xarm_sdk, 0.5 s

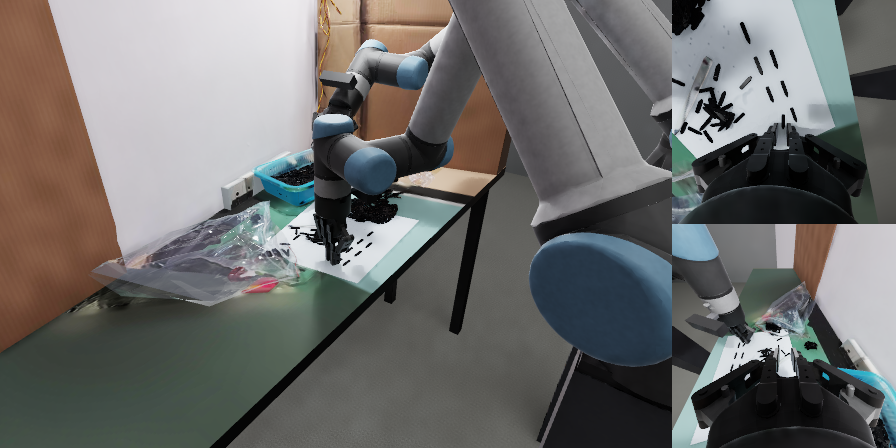R 710 46 198, 0 77 -64, 100 0 0, 19. L 556 204 24, 1 0 -100, -93 36 -1, 15. Camera 87 813 549, 52 -69 -50, -80 -60 0
right.set_servo_cartesian([710.5, 46.5, 197.8, -179.8, -50.3, 89.6])
right.set_gripper_position(192)
left.set_servo_cartesian([556.0, 203.7, 24.4, -179.6, 0.2, -111.0])
left.set_gripper_position(149)

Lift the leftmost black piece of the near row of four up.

right.set_servo_cartesian([710.5, 46.6, 197.9, -179.7, -50.3, 89.5])
left.set_servo_cartesian([555.4, 204.5, 21.5, -179.8, -0.1, -111.4])
left.set_gripper_position(0)
